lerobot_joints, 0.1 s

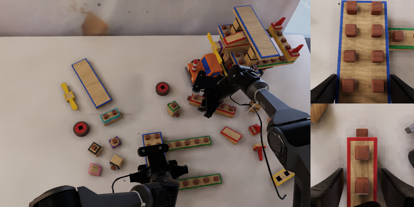R joints 15 132 -98 24 52 -69, 464 -127 17, 12 33 -94, 93 -37 -1, 45. L joints -67 104 -51 47 42 -111, 231 42 35, 51 7 -86, 14 -99 0, 63. Camera 10 47 845, 48 0 -88, -1 -100 0
{"right_j1.pos": 15.1, "right_j2.pos": 132.1, "right_j3.pos": -98.3, "right_j4.pos": 23.6, "right_j5.pos": 52.3, "right_j6.pos": -69.3, "right_grip.pos": 46, "left_j1.pos": -66.5, "left_j2.pos": 104.1, "left_j3.pos": -51.4, "left_j4.pos": 47.1, "left_j5.pos": 41.7, "left_j6.pos": -111.1, "left_grip.pos": 63}

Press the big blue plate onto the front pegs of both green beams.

{"right_j1.pos": 15.1, "right_j2.pos": 132.1, "right_j3.pos": -98.3, "right_j4.pos": 23.6, "right_j5.pos": 52.3, "right_j6.pos": -69.3, "right_grip.pos": 47, "left_j1.pos": -67.0, "left_j2.pos": 104.3, "left_j3.pos": -51.7, "left_j4.pos": 48.8, "left_j5.pos": 42.5, "left_j6.pos": -113.2, "left_grip.pos": 23}
